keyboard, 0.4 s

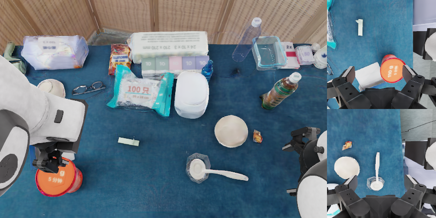R 285 512 57, -3 100 -3, -11 -4 -99, 85. L -217 513 118, 0 100 -2, -9 -2 -100, 85. Camera 819, 1 93 37, 100 -1 0

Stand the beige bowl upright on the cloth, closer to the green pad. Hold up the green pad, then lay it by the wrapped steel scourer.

R> d1 f30 w15 i2 q7 j2 x44 L> d7 f33 w11 e1 l3 x40
